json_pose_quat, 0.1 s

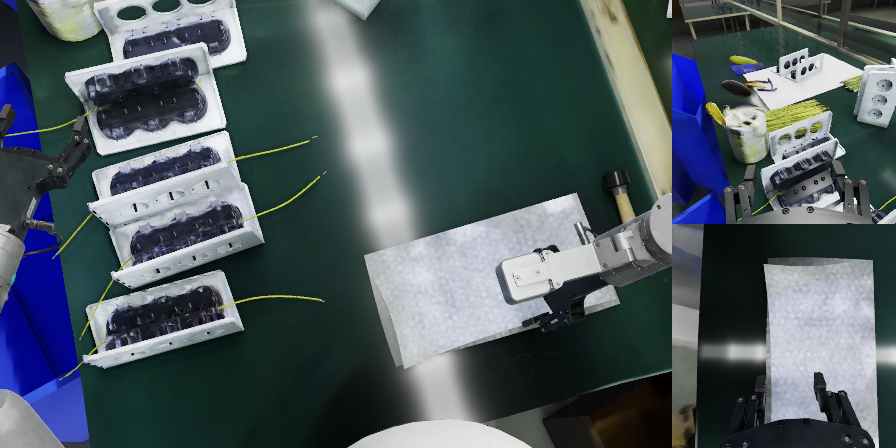R 263 -189 94, -11 46 -88, 97 24 1, 45. L 468 323 245, 93 -25 -26, -26 -97 -1, 70. Camera 124 49 1062, 25 -2 -97, -9 -100 0
{"right": {"position": [0.263, -0.189, 0.094], "rotation": [0.189, -0.598, -0.764, -0.152], "gripper": 0.045}, "left": {"position": [0.468, 0.323, 0.245], "rotation": [0.076, 0.786, -0.104, 0.605], "gripper": 0.070}}

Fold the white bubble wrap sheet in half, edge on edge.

{"right": {"position": [0.264, -0.190, 0.094], "gripper": 0.046}}
